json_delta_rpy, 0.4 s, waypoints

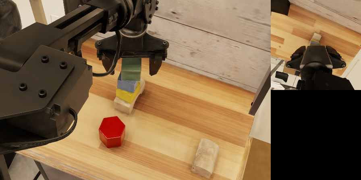R 316 7 110, 1 1 -100, 36 -93 0, 55. Camera -3 -122 640, 46 18 -87, 36 -93 0

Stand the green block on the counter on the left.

{"arm": {"position": {"x": -1.5, "y": 0.2, "z": -1.2}, "rotation": {"roll": 0.0, "pitch": 0.0, "yaw": -1.0}, "grip": 0.24}}
